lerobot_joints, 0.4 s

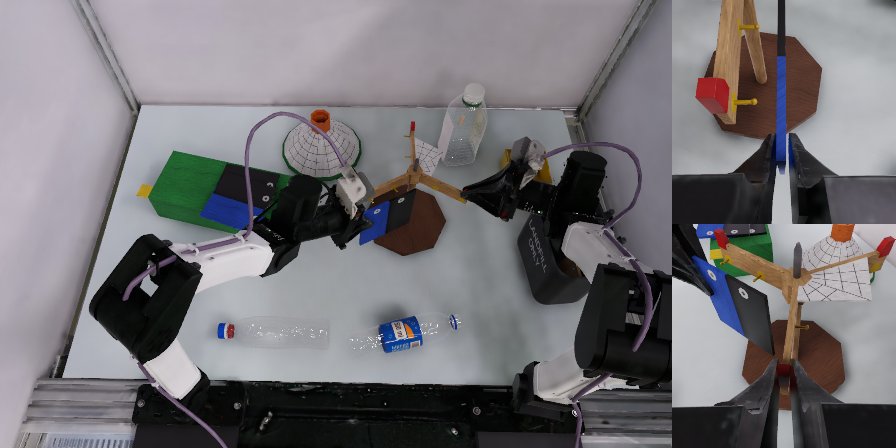R joints -10 87 47 15 -75 -23, 361 -206 201, 40 91 -11, 92 -40 0, 9. L joints -37 95 49 24 23 9, 331 -18 144, 46 -83 -33, -88 -48 -1, 5. Camera -180 27 983, 51 2 -86, 2 -100 -1
{"right_j1.pos": -10.0, "right_j2.pos": 87.4, "right_j3.pos": 47.2, "right_j4.pos": 15.5, "right_j5.pos": -75.0, "right_j6.pos": -23.1, "right_grip.pos": 10, "left_j1.pos": -36.6, "left_j2.pos": 94.9, "left_j3.pos": 48.9, "left_j4.pos": 24.4, "left_j5.pos": 22.6, "left_j6.pos": 8.9, "left_grip.pos": 5}

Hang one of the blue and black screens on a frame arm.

{"right_j1.pos": -10.0, "right_j2.pos": 87.4, "right_j3.pos": 47.2, "right_j4.pos": 15.5, "right_j5.pos": -75.0, "right_j6.pos": -23.1, "right_grip.pos": 0, "left_j1.pos": -34.8, "left_j2.pos": 95.0, "left_j3.pos": 51.0, "left_j4.pos": 22.0, "left_j5.pos": 23.8, "left_j6.pos": 9.0, "left_grip.pos": 0}
